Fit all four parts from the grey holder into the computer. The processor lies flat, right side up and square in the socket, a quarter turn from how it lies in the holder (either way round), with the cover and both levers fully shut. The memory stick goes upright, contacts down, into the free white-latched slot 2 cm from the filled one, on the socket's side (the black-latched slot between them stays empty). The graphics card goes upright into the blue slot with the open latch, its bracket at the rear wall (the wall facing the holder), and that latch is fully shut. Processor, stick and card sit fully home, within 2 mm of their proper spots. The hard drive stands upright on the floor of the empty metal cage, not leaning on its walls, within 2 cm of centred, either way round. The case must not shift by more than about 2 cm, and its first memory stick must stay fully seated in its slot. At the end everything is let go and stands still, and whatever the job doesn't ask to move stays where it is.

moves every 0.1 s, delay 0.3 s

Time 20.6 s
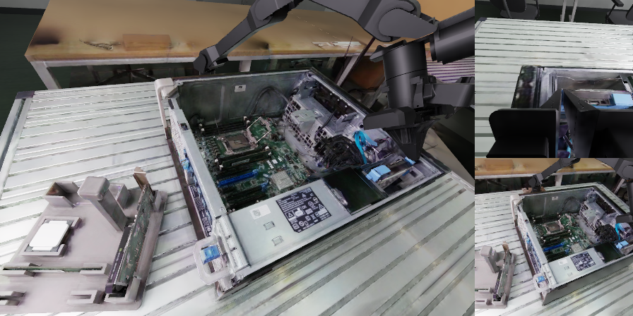C549 R594560305527565429409494459001

R503501502
hold
hold
hold
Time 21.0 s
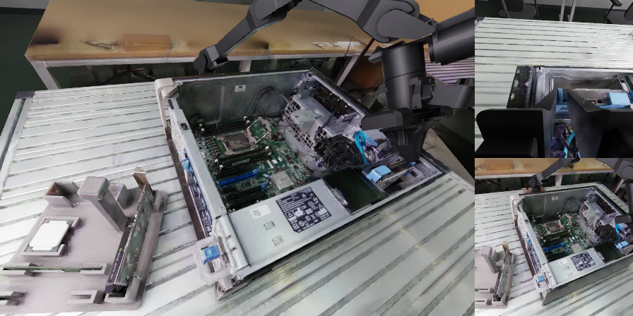C549 R593560304527565429409494460012

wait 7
R497495504
R496491509
R495484512
R495476513499501499500
R492473511498501498500
R490473508
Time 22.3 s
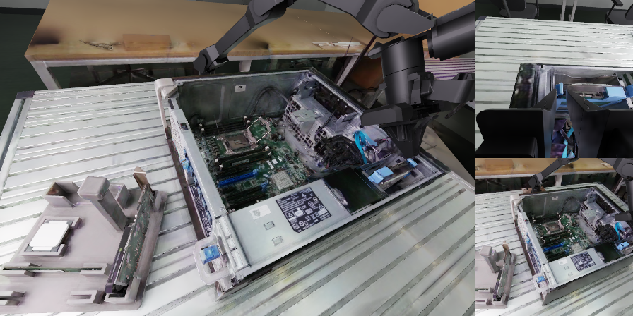C549 R592558307527566429409493459012

R485477504
R480478500500501500500
R471486493502502501500
R466489489503503502500
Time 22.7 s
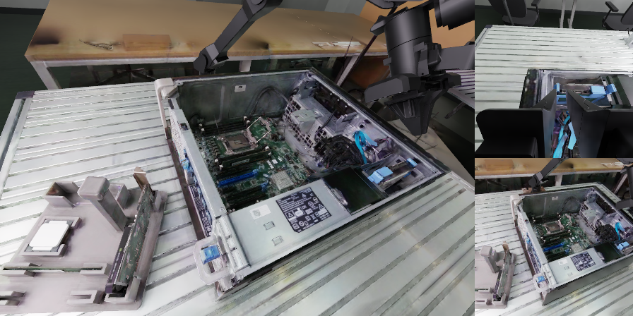C549 R590548311528564428409494460012

R455496484505503503500
R446500481506503504500
R440502483508504504500
R439501486508504503500
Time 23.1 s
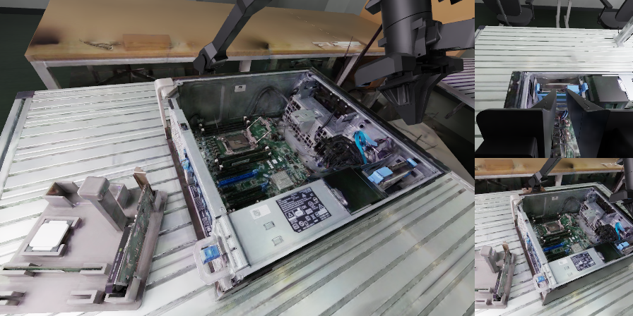C549 R578542308524567430408494462012

R437501490509504502500
R436500493509503501500
R436500498509504501500
R436500501509504500500
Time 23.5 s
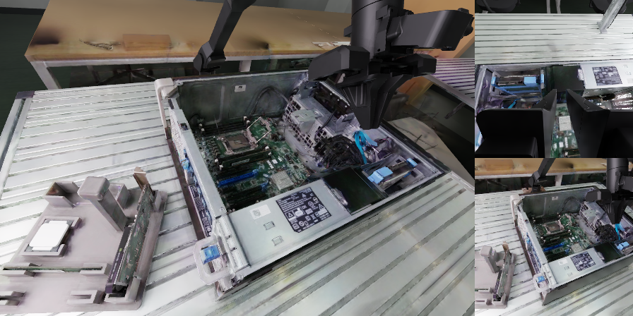C549 R554543301518575436406494467012

R439501501508504499540
R440501499506505498540
R443505490503505498534
R444507483501505498513
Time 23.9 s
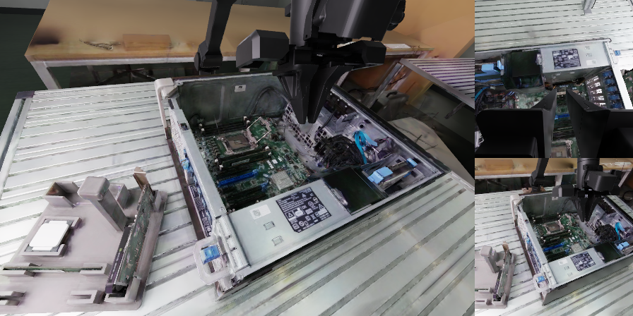C549 R528542300514583445404498472018

R442508480499505498506
R441510479498505498505
R440510481498505498505
R439511483498505499505
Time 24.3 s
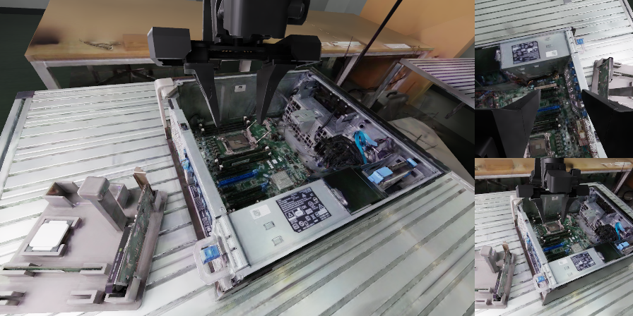C549 R505544296514584448402503479053

R438510488497505499505
R438509491496505499505
R437509494496505499505
R437509497496505500505
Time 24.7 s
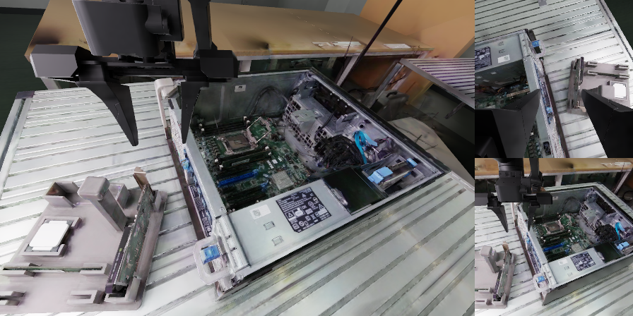C549 R481549289512582445401505486053

R440510500497504500505
R442509502497504500505
R451514500497503500505
R458518497497503501505
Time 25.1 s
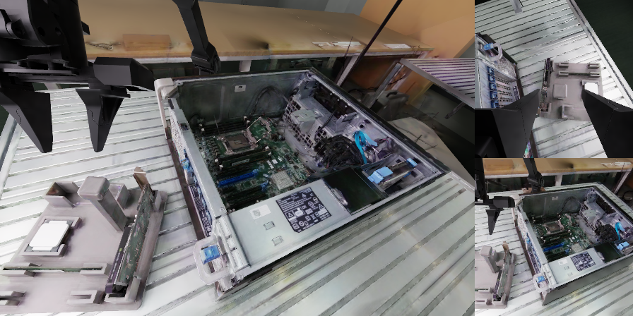C549 R456553287510579440400506493053

R468524492498502501505
R472529489499501501505
R478537486500500500505
R483541483501500500505
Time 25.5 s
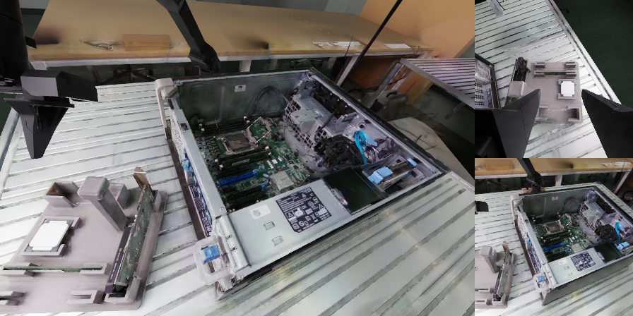C549 R437559286507577436400506497053

R489542484502501499505
R494541486502500499505
R498536490502500499505
R501534492503500499505
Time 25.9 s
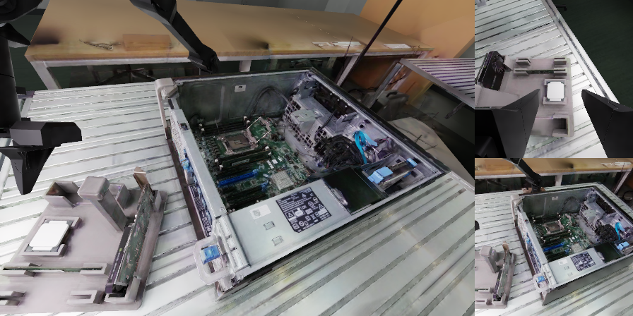C549 R429575281507577437400506497053

R502523494502500499505
R501516496502500499505
R500507498501500500505
R499501500500501500505
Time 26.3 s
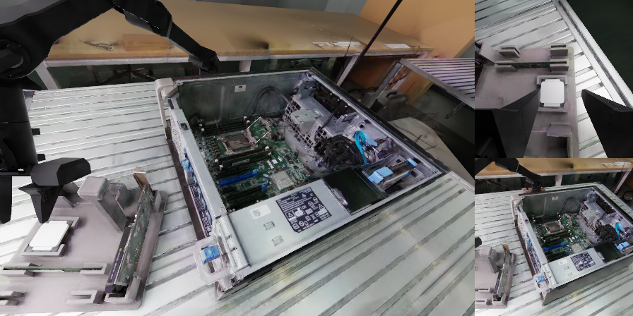C549 R429589278508579440400508497053

R499500500500501500505
R499499500500501500505
R499499500500500501505
R499500501500500501505
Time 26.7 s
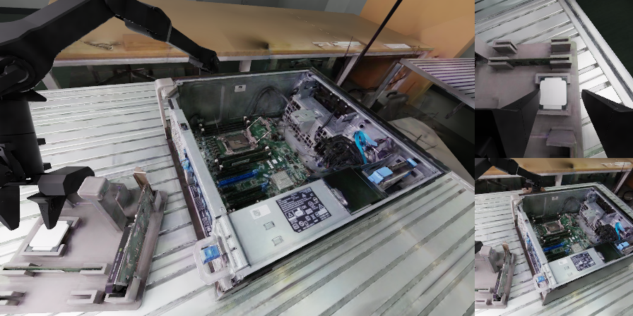C549 R430592277509580441400509497053

R499499500500500500505
R500499499500500500505
R500499499500500500505
R501501500500500500505
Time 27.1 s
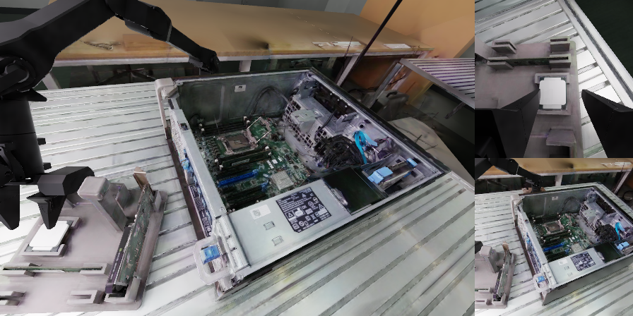C549 R429592277508580441400508497053

R500500500500500500505
R500501500500500500505
R499499500500500500505
R500500500500500500505
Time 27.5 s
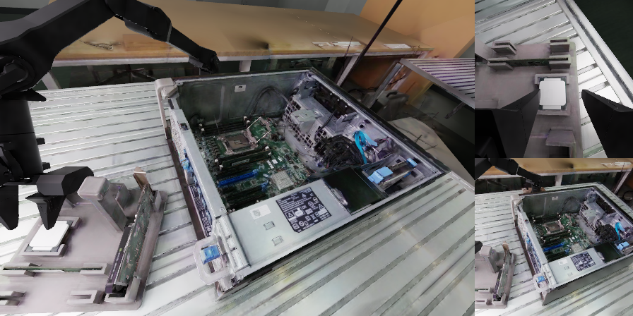C549 R429592277508580441400508497053

R500500500500500500505
R501500500500500500505
R501502499500500500505
R503505498501500500505
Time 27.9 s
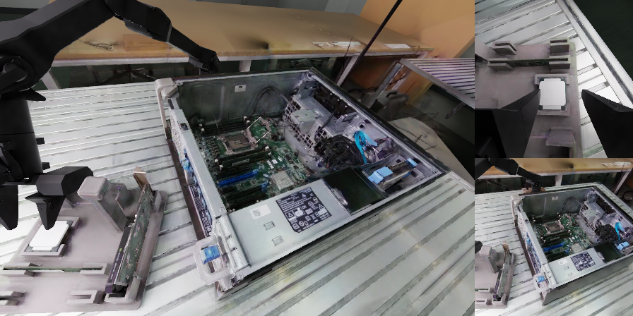C549 R429592277508580441400508497053

R504508497501500500505
R504508496501500500505
R506508497501501500505
R507506498501500500505
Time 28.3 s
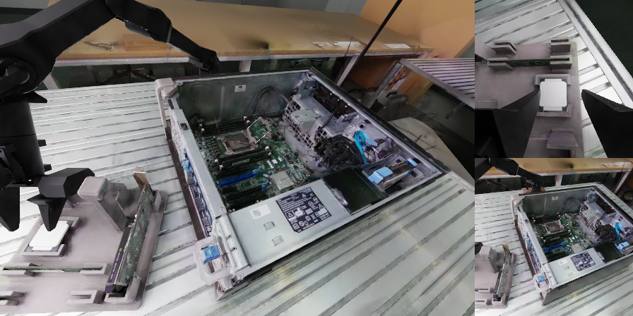C549 R430593276508580441400508497053

R505507499501500500505
R502505499501500500505
R500506500501501499505
R500505499500500500505
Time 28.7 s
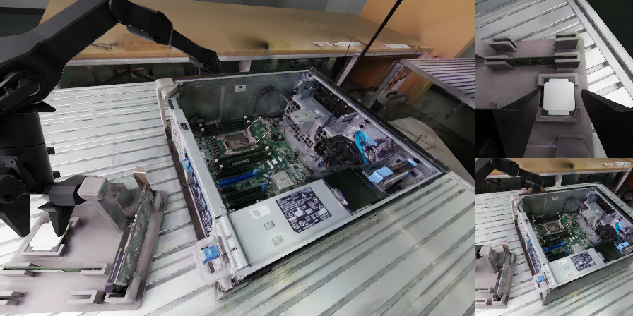C549 R433596275508581442400508498053

R501503500500500500505
R500502500500500500505
R500501500500500500495
R500500500500500500495
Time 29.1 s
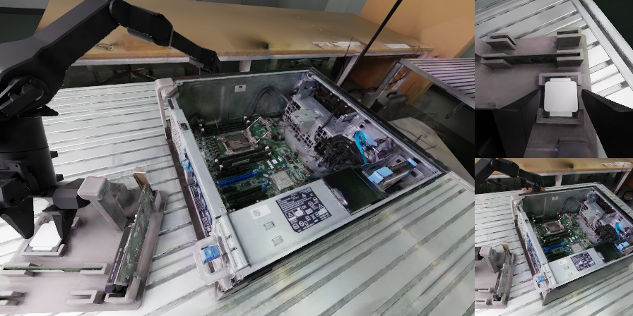C549 R433598275508582443400509498053

R500501500500500500495
R500500500500500500492
R500501500501500500492
R500500500500500500492
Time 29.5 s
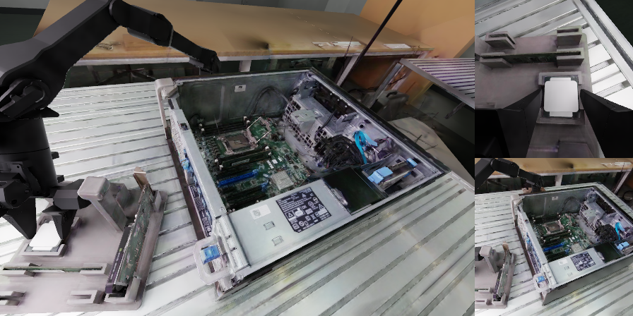C549 R433598275508582443400509498049

R499499500500500500492
R500500500500500500495
R500500500500500500495
R500501500500500500506
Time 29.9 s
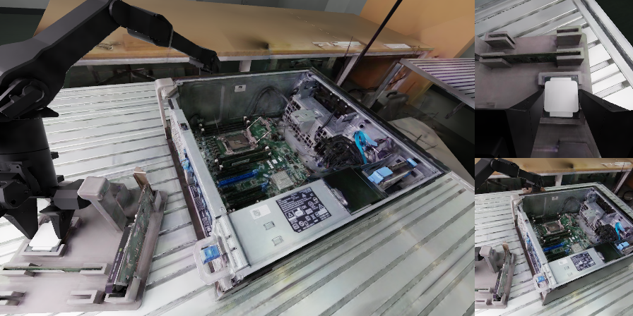C549 R433598275508582443400509498042

hold
hold
hold
R500498500
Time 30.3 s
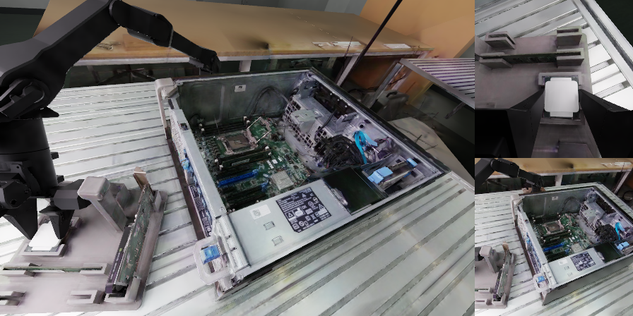C549 R433598275508582443400509498041

R500496500
R500495500
R500493500
R501494500
R500495500
R500496499
R500498500
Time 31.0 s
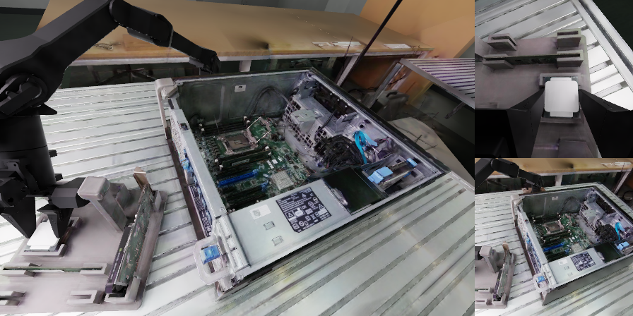C549 R433597275508582443400509498041

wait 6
R497500501499500500500
R494499502
R492496503498500501500
R491494504
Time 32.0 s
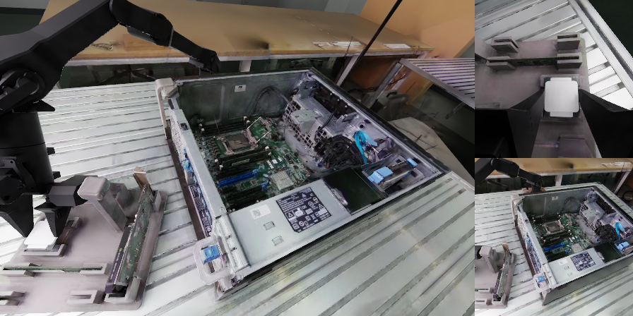C549 R433596275508582443400509498041

R493489506
R495484508
R497484510501502500500
R498485512501503500500
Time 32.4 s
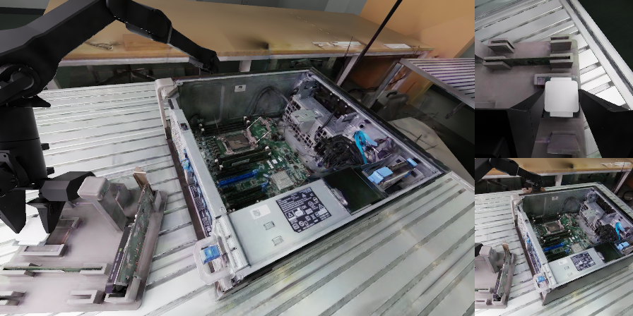C549 R430594276508581441400508498041

R501489517502506499500
R504492520503509498500
R507496525505513497500
R508497530505516497500
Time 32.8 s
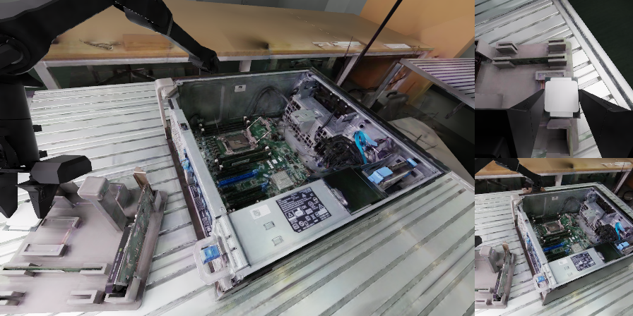C549 R429587281506581442400508501041

R512503538505519497500
R514507543505520497500
R513513541504518498500
R511516537503515499500
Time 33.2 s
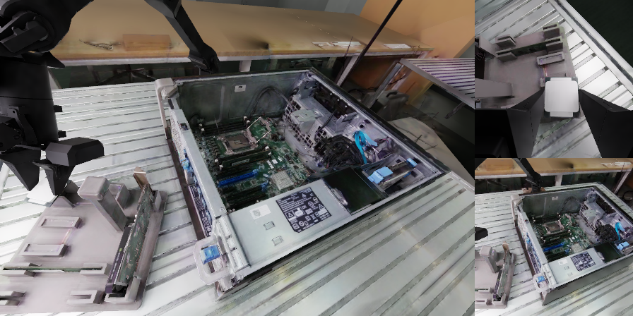C549 R431585292498585447403510520041

R508516530502511499500
R506516525502508499500
R505518519501505500500
R503520515
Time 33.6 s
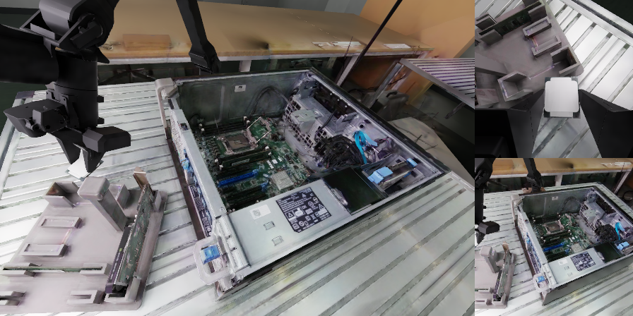C549 R436589307487588454410509543041

R502520511
R501517507
R500513504
R501508501
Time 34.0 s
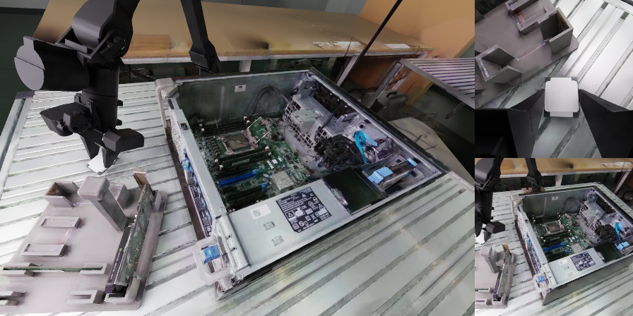C549 R438596315484588456413508548041

R501505500
R500504499
R500503500
hold
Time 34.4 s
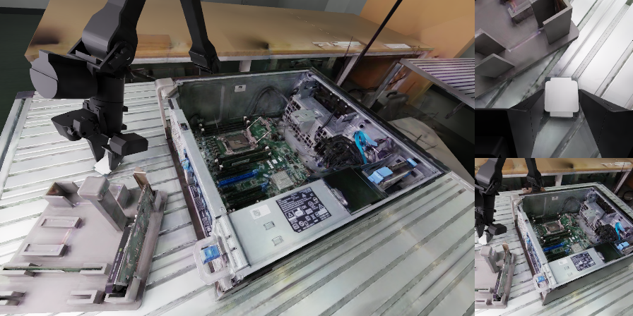C549 R438600317484588455413509549041

hold
hold
R500500500500501500516
R500501500500500500516
R500501500500500500513
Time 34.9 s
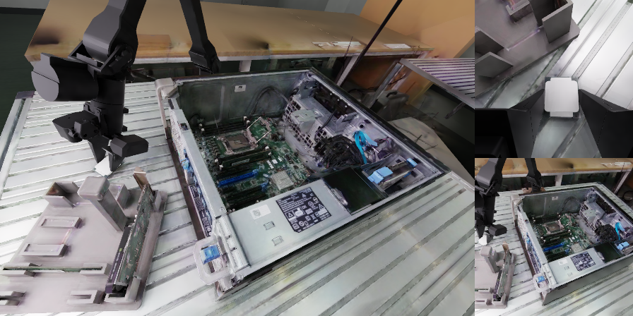C549 R438601316484588455413509549041

hold
hold
hold
R499495500
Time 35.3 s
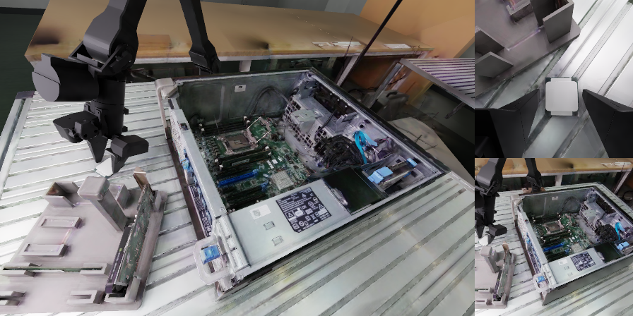C549 R438601316484588455413509548055

R500490501500501499500
R500490499501508495514
R499493498502513491514
R498497498503519489510
R499500498503521488500
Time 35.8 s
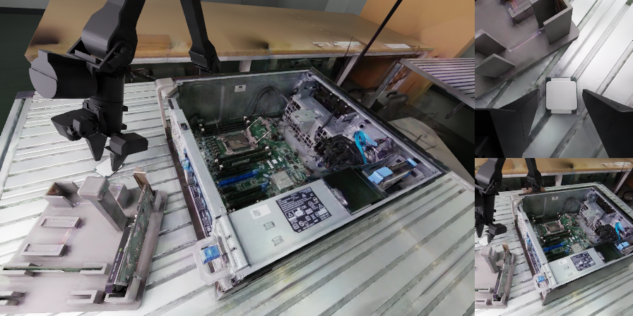C549 R438599316484588456414509550057

R500501498503523487500
R499501499504525487500
R500501499504525488500
R500501500505525488500
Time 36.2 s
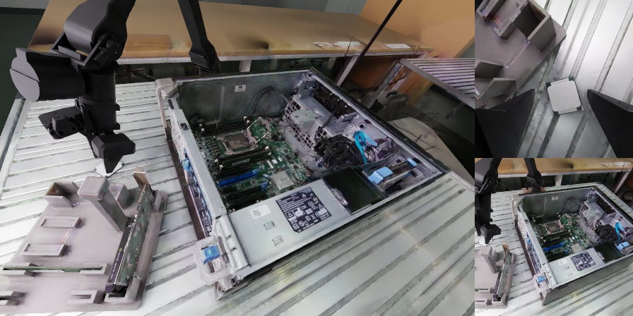C549 R438598316487592464432518571067

R500500500505525489500
R500499500505527490500
R501500501505526491500
R501500502506526491500
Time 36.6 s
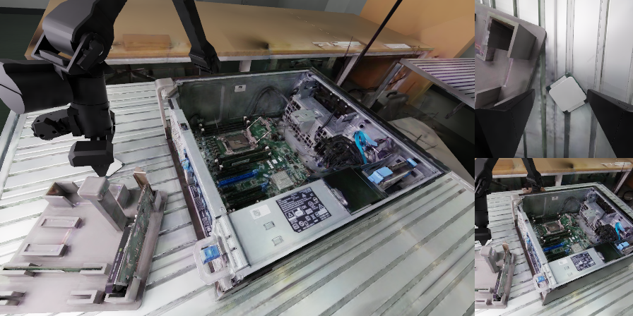C549 R438599315491596474464521591067

R501499503506527492500
R502499503506527493500
R502499503507527494500
R501498504507527494500
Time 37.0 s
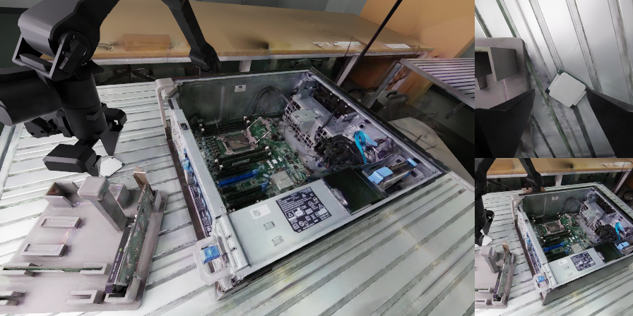C549 R438599316495599486502514599067

R502499504506522495500
R502499503504517497500
R501499502502509499500
hold
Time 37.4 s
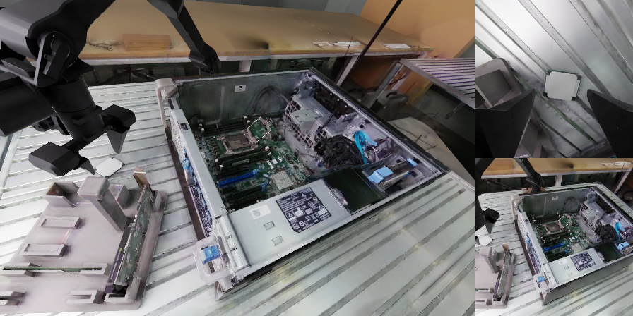C549 R439598318499600497538503592067

hold
hold
R499505499
R499510498500499500500
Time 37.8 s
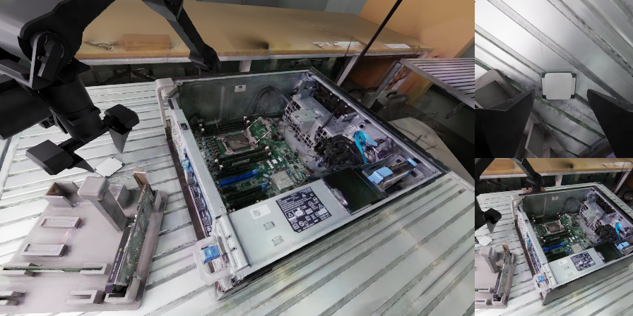C549 R439598319500600500549500587067

R499513498
R499512498
R500507499
R501503500
R500500500500500500495
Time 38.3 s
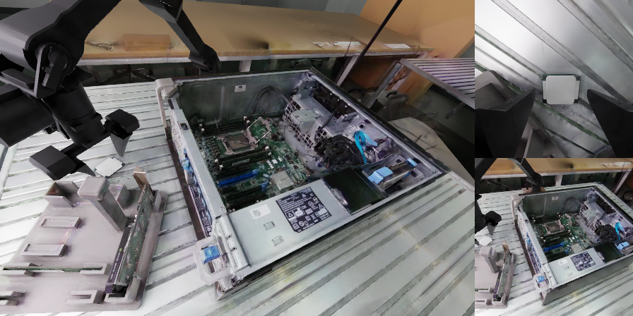C549 R439602318500600500548500588067

R500500500500500500495
R500499499500500500495
R500500500500500500492
R500500500500500500495
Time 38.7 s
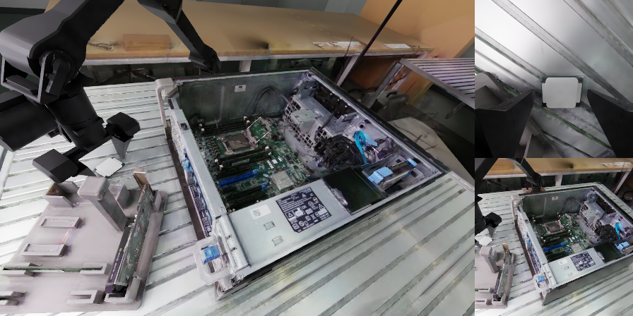C549 R439603318500600500548500588065

R500500500500500500492
R500499500500500500492
R499500500500500500495
R500500500500500500492
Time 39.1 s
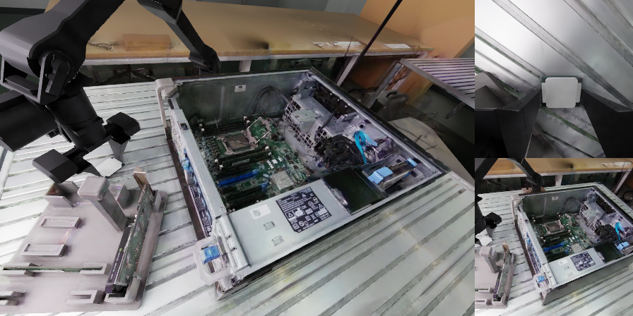C549 R439603318500600501548500588051

R500500500500500500492
R500500500500500500495
R500500500500500500492
R501500500500499500495
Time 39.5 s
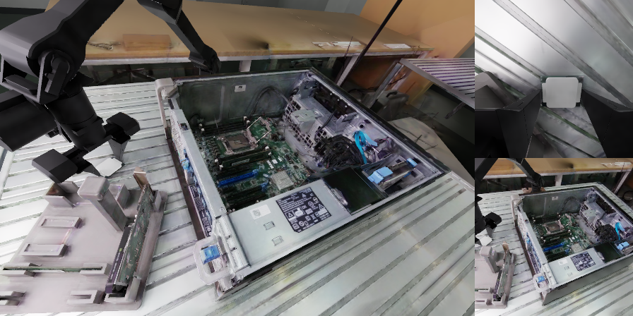C549 R439603318500600501548500588049

R500500500500500500495
R500500500500500500495
R499500500500500500506
hold
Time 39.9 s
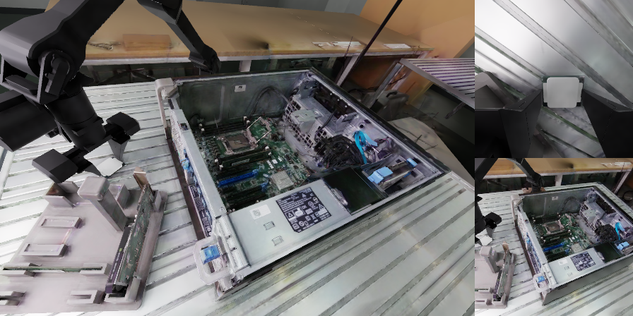C549 R439603318500600501548500588047

hold
hold
hold
R500493500500499500500
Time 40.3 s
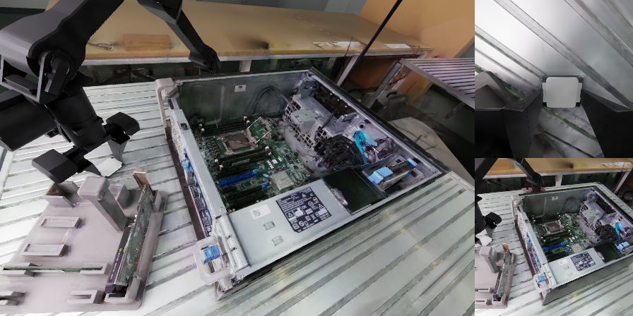C549 R439603318500600500548500588046

R501487500500497500500
R501477499499488501500
R502471499499481501500
R502466500499475502500
R503465502500473502500
R504465503500471502500
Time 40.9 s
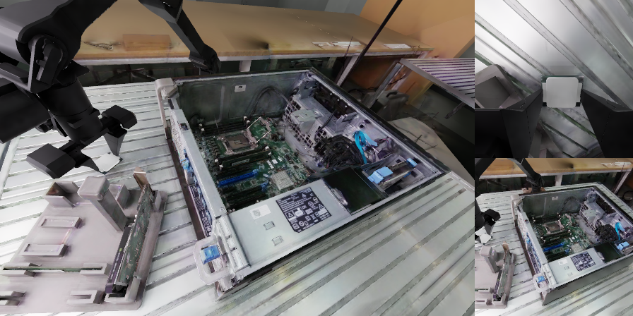C549 R439597318500600500539500592046

R506465503499471502500
R509466504499471503500
R511466504498471503500
R518468503497471503500
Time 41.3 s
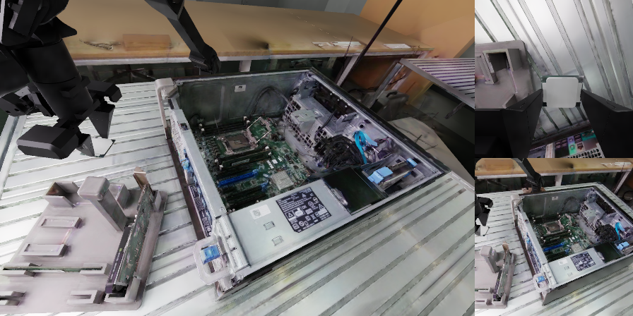C549 R440583318499600498502502600046

R522472503497472504500
R525474504497472505500
R526474504496471505500
R527475506496472505500
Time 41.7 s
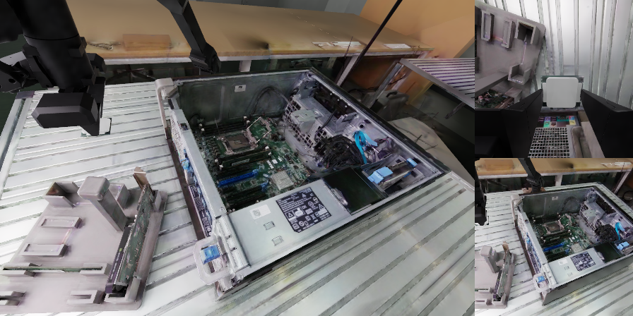C549 R445570319497600494462504592046

R527475507496472505500
R528478508497472505500
R528480508497471505500
R532487509499471505500
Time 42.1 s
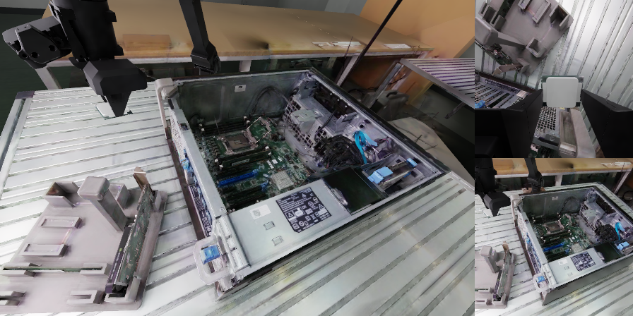C549 R455560320496599487429506571046

R536491509500472504500
R540497509502472504500
R541501511503471504500
R540503513503471503500
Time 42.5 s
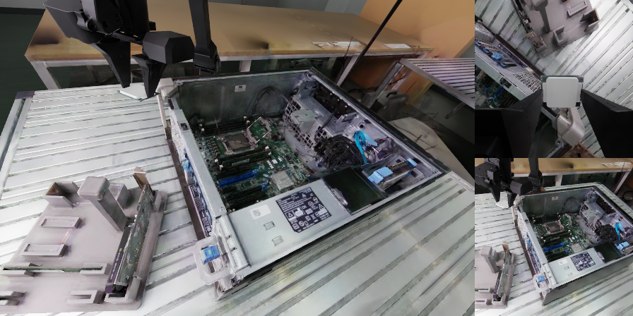C549 R468553323496598482407504537046

R540503514503472503500
R538504515503473503500
R536504516503474503500
R534510516504478502500
